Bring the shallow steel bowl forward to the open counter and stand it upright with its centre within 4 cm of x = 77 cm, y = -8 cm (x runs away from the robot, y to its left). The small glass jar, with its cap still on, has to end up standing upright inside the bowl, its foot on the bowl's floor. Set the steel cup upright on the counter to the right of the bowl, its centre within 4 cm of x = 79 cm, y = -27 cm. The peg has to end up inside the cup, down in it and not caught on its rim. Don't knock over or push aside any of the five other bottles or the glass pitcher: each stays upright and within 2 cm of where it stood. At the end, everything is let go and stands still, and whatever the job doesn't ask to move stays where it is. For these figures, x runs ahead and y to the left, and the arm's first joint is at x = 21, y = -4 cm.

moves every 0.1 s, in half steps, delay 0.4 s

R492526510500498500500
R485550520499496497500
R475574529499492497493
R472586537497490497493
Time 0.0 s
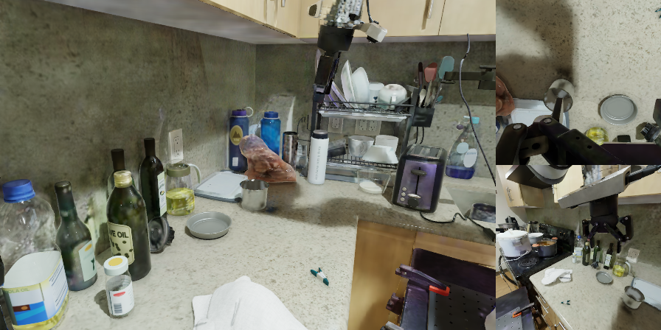C518 R543523437492598518462514409088e633446341

R471590541496490499491
R468588542496490499500
R467584539497490501493
R466582537497490501500
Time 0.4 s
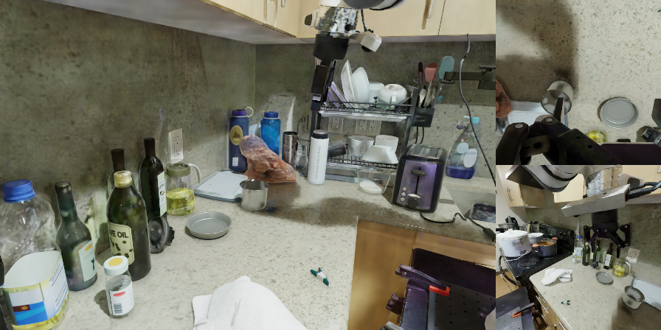C518 R541530439493598518463514408084e630445343

R463580538497490501493
R463580540496490499500
R461578544496490499494
R458576549496490499500
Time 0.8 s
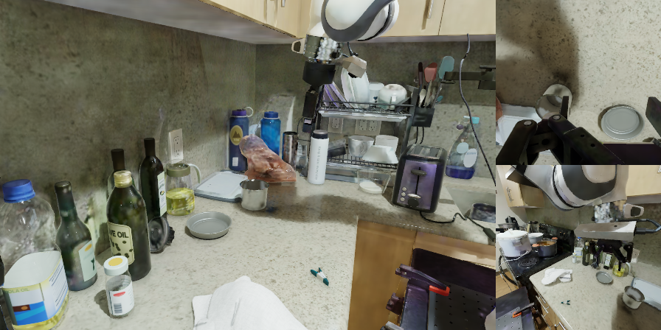C518 R537543444494598516467514407075e621445350

R454574554498490499494
R450572557498490499500
R448570558498490499492
R445568561498490499500
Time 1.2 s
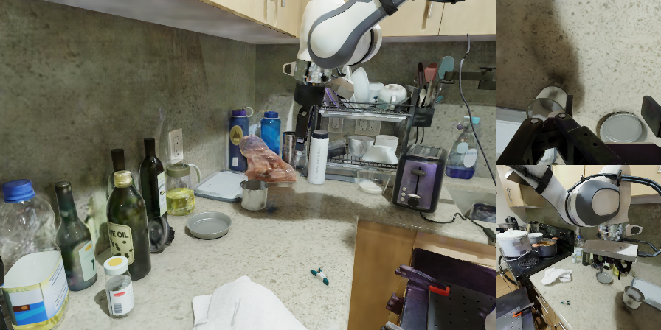C518 R534556448495599514471512405069e612446357

R441566564498490499493
R438564567499490497500
R435560571499488497493
R433558572499488497500
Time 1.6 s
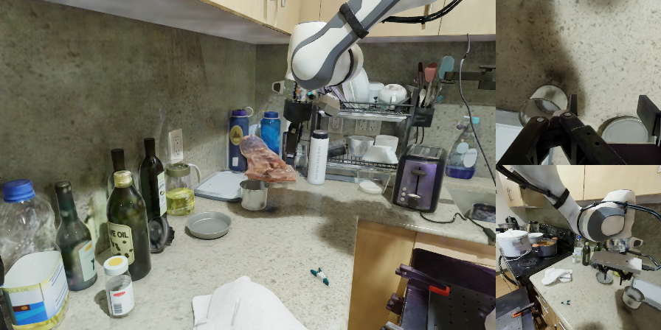C518 R528567453495599513476511404061e601450365

R430556573498488499493
R428554572496490499500
R428552572496490499493
R429552570494490498500
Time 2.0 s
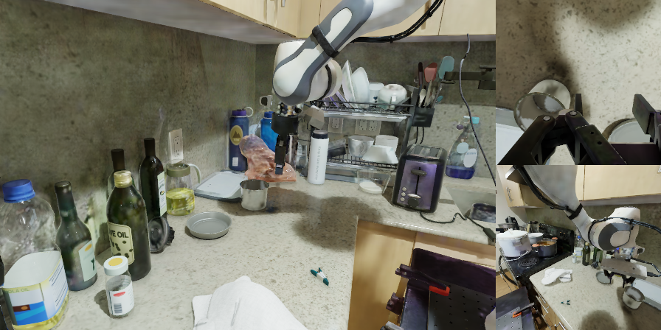C518 R521577460497599512480511403053e590456372

R436554562494492498495
R445558555494492500500
R460558541496494501500
R472558531
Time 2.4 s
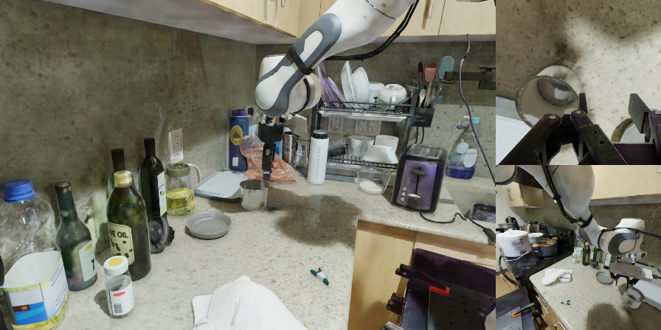C518 R512585469498599511485511402046e580464380

R482552521
R485544518
R486534516
R487520514
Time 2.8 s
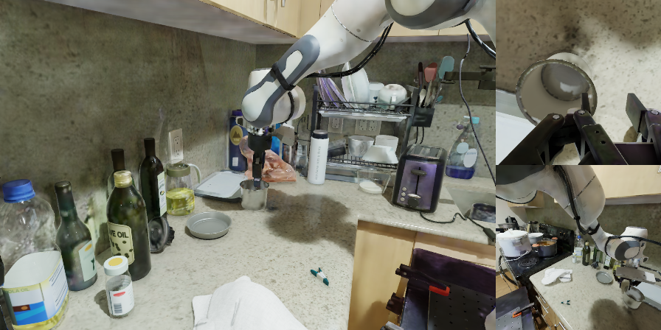C518 R506594475499599510488510401042e574473386

R485516514
R485514514
R487516512
R487518512
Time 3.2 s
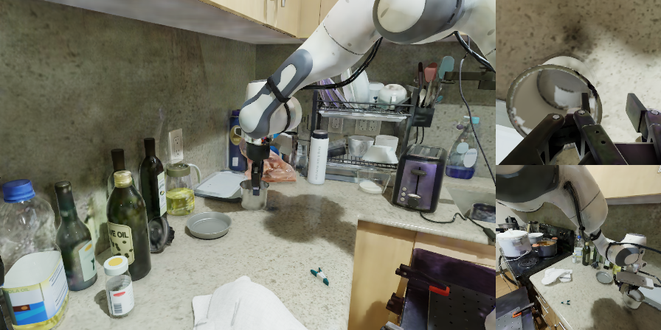C518 R506601476500600509488509401042e571478389

R487518512
R487516512
R487510512
R487504512
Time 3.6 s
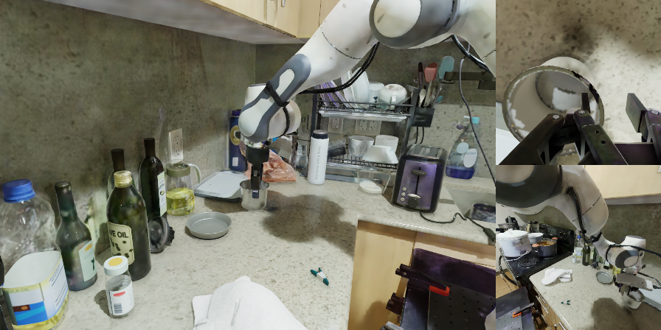C518 R505604477500600509488509401042e570480390

R488500511
R488498511
R488498509
R488498509
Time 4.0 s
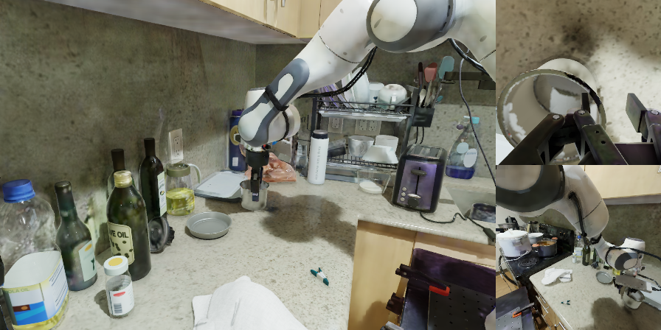C518 R505606477500600509488509401042e570481391

R490500509
R495502507
R497502503
hold
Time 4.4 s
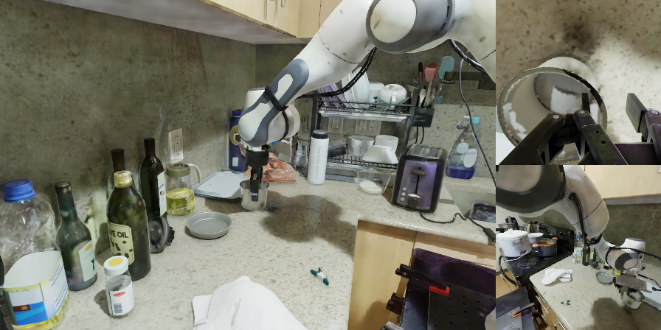C518 R505606477499600509488509401042e570481391

hold
hold
hold
hold
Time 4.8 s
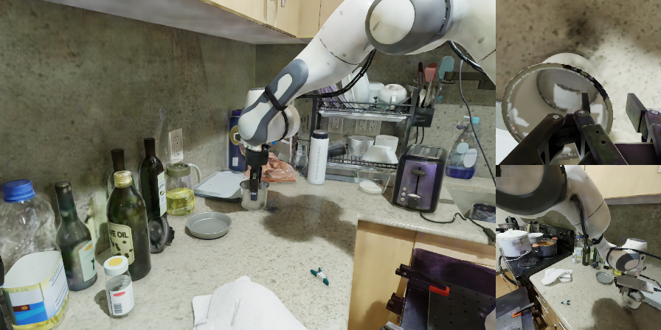C518 R504606478498600509489509401042e570482392

hold
R496496501
R490494503
R490496503500500500492
R494500500500502500492
R498502499499502497486
R501504498499502497492
R501504498499502497468
R501502498499502497474
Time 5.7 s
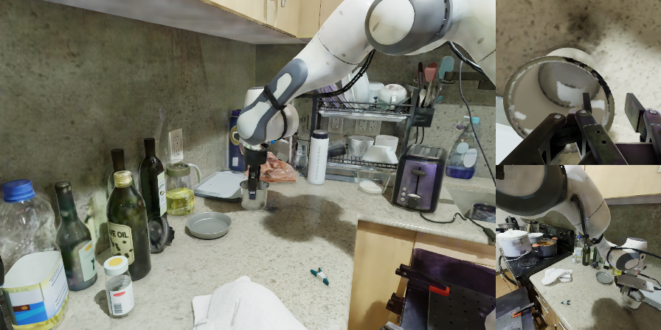C518 R503605479497600509489509401037e570482392

R501502496499502497477
R501502496499502497486
R510476489499500497491
R519452481499498497492
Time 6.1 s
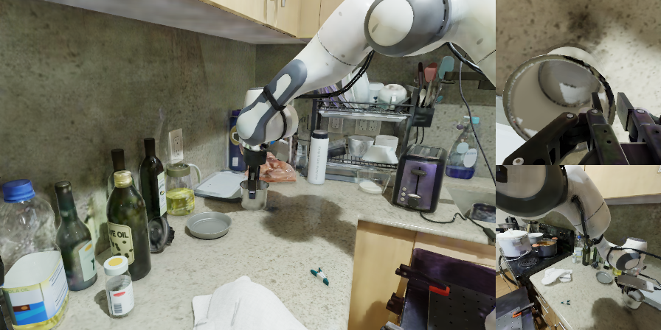C518 R502606479497600509489509401018e570483392

R538450464501494498492
R557450452500492500492
R576462435501488498492
R584472430503484499492
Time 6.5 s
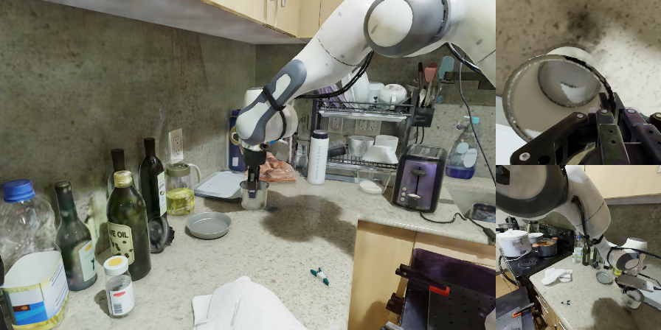C518 R502606479497600509489508401008e570482392

R587478427504484499492
R587482427504482501492
R569480442504486501492
R563482446504486501492
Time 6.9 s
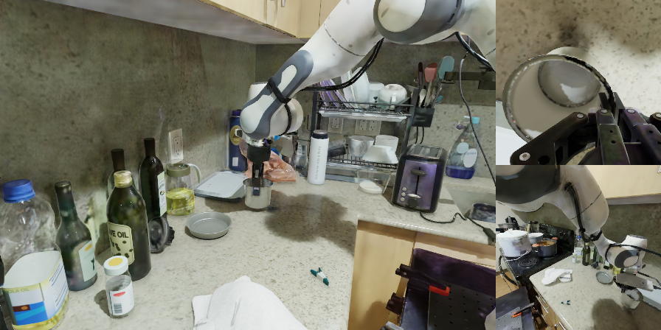C518 R507602474498600507491507401008e573477389

R559482453506486502492
R556484456506486502492
R547484463506488502492
R538490471506490502492
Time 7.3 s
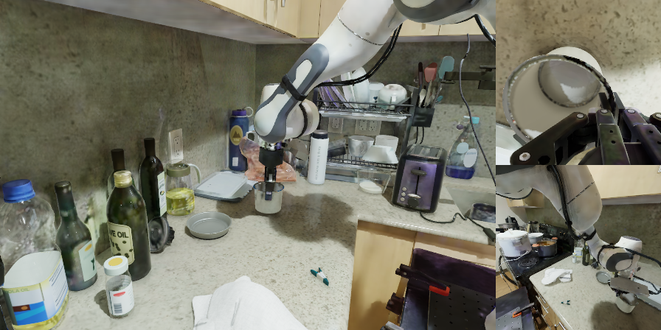C518 R515602466498600506496506400008e577470386

R531496477506490502492
R527500482506488502492
R525502483504488501492
R522500486504488501492
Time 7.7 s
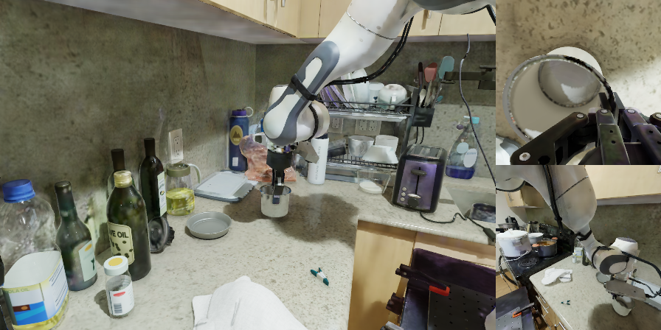C518 R521603462497600506499506400008e580467384

R519500488506490502492
R519502488505490504492
R517500489505490504492
R517498489504492501492
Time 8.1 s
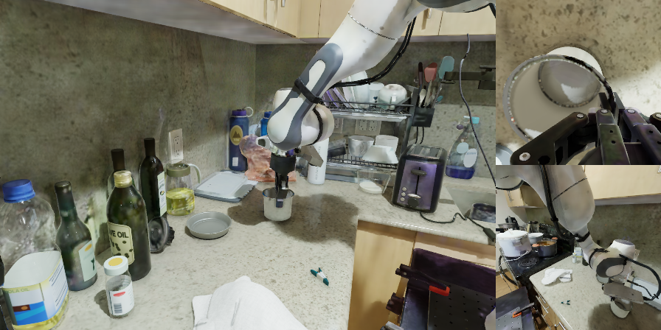C518 R523605460498600506501506400008e580466383

R517498487502492501492
R515498486502494501492
R515498486502494501492
R515498486502494501492
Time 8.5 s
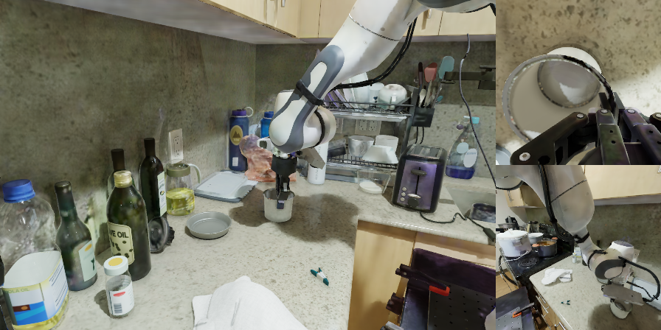C518 R524606460497600507503508400008e580466383

R515496486502494501492
R513496488
R510496491
R506496494
R504496499
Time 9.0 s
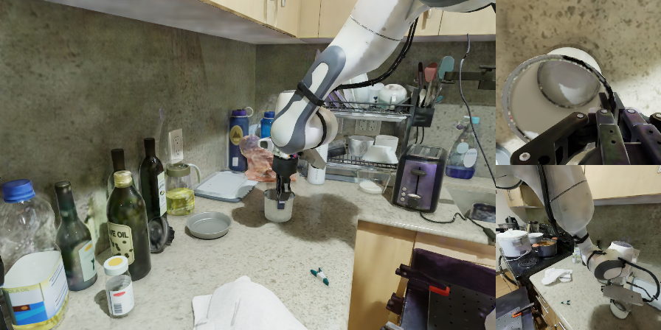C518 R524606459496600508504508400008e581466383

R501496503
R499496504
R499496504
R497496503
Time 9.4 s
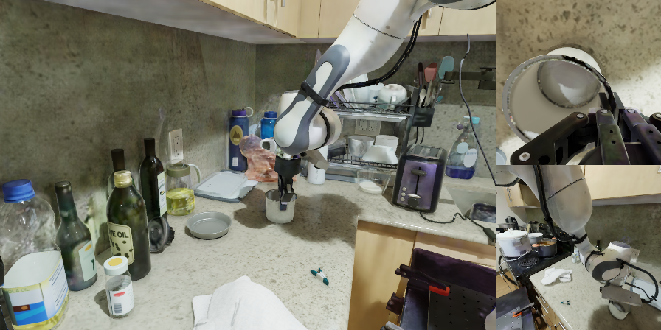C518 R526606458496600508506508401008e582465383

R497496503
R497496503
R497496503
R499496504
R499498502
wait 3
R500502500500500500535
R500502500500500500535
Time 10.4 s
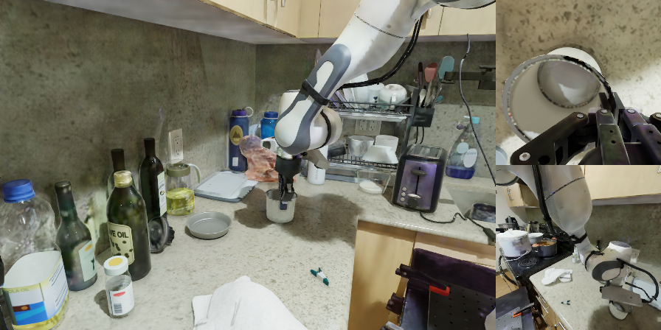C518 R526606458496600508506509401008e582465383

R500500500500500500533
R500498500500500500524
R501464496500500500516
R503430492500500500507
R488414479
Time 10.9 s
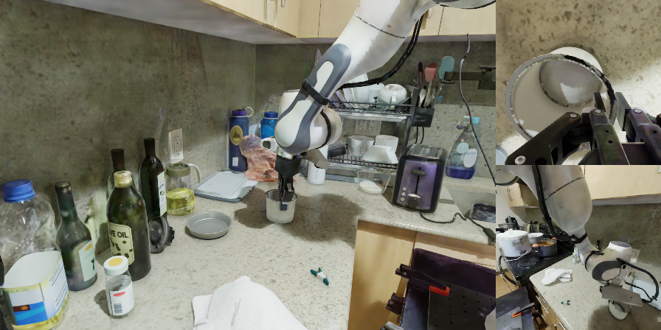C518 R526605458496600509506509401022e583464383

R476412464501502496500
R455440448506504496500
R439472438508504496500
R431496436508504496500
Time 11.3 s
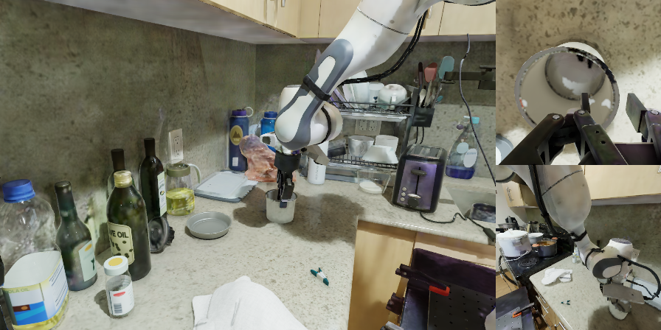C518 R524601459495599510507510401042e584463381

R429508441508506494500
R428512452510506495500
R425514459511506498500
R421520466513506498495
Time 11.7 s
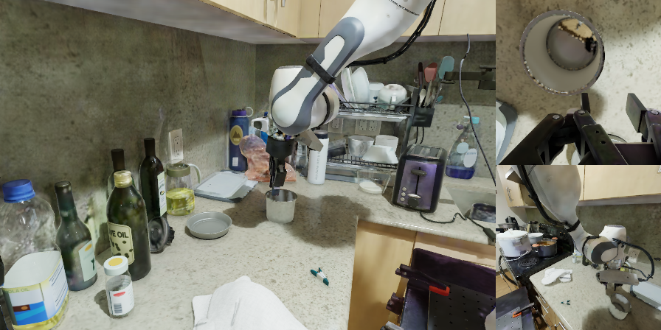C518 R516590453494599513508514401042e586458375

R415524470513506498495
R412532473514506496500
R409536475516506497500
R409542477516506497500
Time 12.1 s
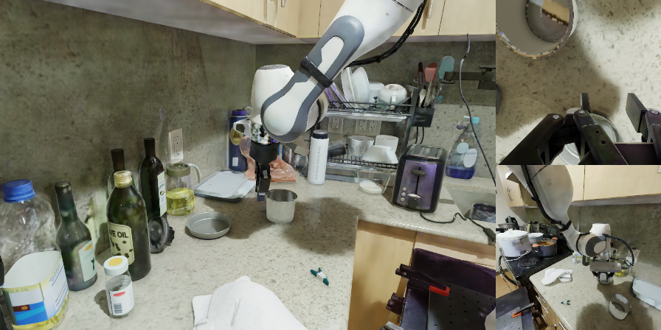C518 R506590443495598518508518402041e583459371

R409546477516504497500
R411550477516504497500
R410552479518504498500
R411556482518506498500
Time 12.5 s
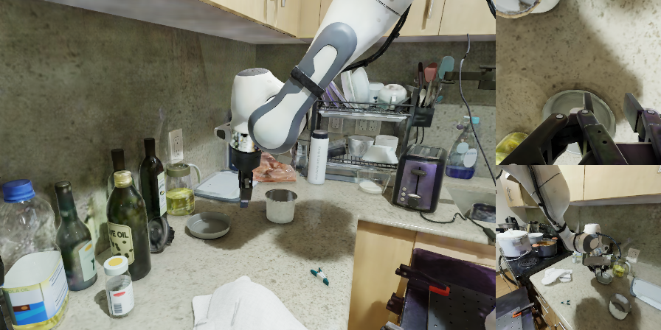C518 R494592436496597523508523403037e577461368

R412558484518506498500
R432548495513504498500
R450552510511504500500
R464554524509504499500
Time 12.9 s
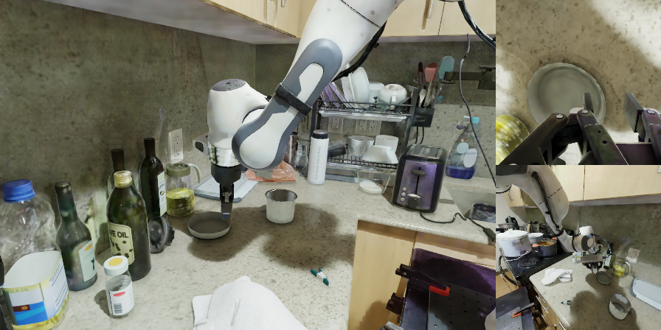C518 R483597429496596529508529405037e569466365

R476544527507504498500
R480546527507504498500
R483546526506504500500
R483546524506504500500
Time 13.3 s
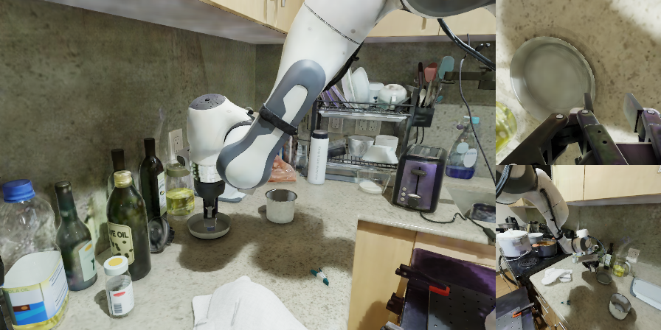C518 R475603425497594533508533406037e561472362

R486538523504504499500
R485534520
R485532520
R485532518
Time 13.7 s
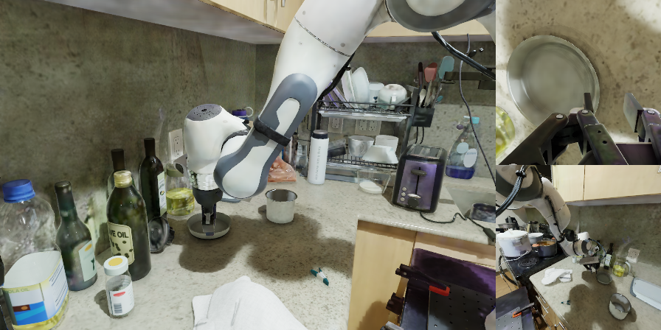C518 R474608427497594534507534406037e558476363

R485534518
R486536516
R486534516
R487528514
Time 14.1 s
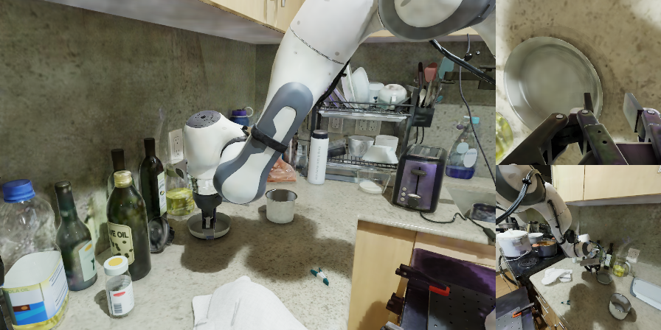C518 R474611429498594534507534406037e557478364

R485522512
R486518510
R487516508
R487516506
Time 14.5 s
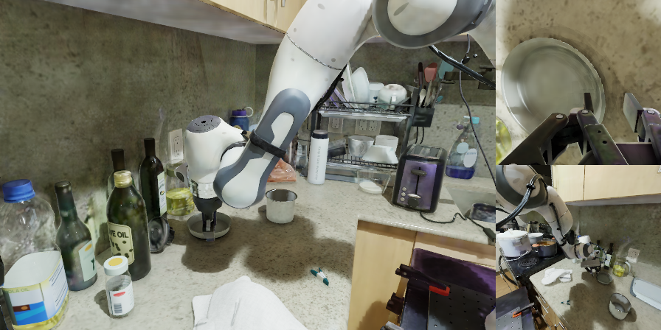C518 R474613430498594534507534406037e556480365

R489518507
R489516507
R492512506
R494506504
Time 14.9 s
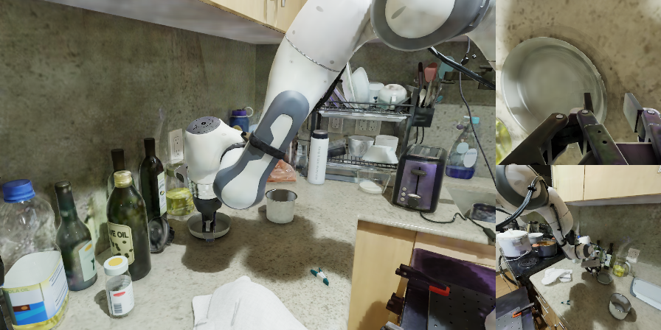C518 R473614431498594535507535406037e555481365

hold
hold
R503496499
R503496497
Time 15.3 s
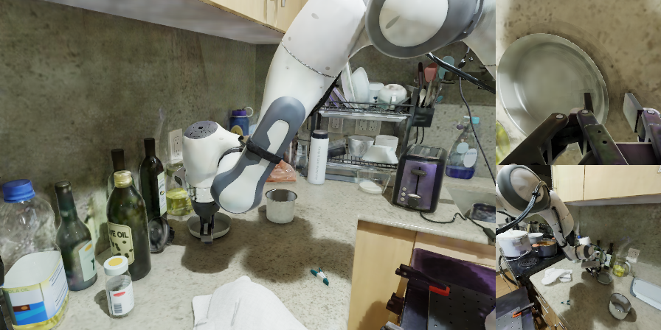C518 R472616431498594535506535407037e554483365

R504498495
R504498495
R504498495
R505498498
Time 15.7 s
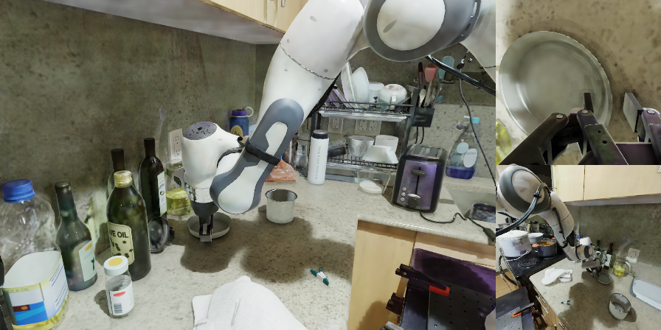C518 R471616432498593536506536407037e553484365

R505498498
R505498498
R505500498
R506500496
